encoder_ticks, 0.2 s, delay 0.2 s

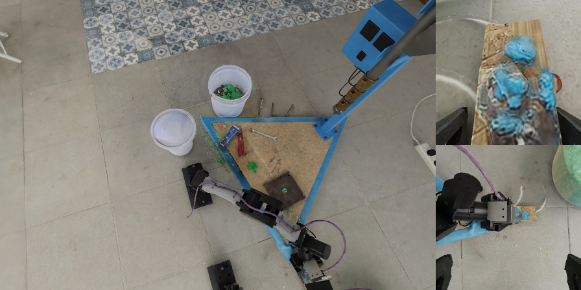R joints -13 74 91 -79 -6 -10, 277 -276 307, 49 -1 -87, -2 -100 0, 90. L joints -47 149 104 -2 34 31, 347 -275 -21, -2 -79 -61, -100 3 0, 67. Camera 27 7 1054, 11 35 -93, 96 -30 0
1900,2895,3089,1154,1982,1932,90,1515,3748,3227,2029,2435,2406,67

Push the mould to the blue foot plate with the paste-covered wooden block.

1900,2895,3089,1154,1982,1932,90,1515,3745,3230,2022,2455,2406,12
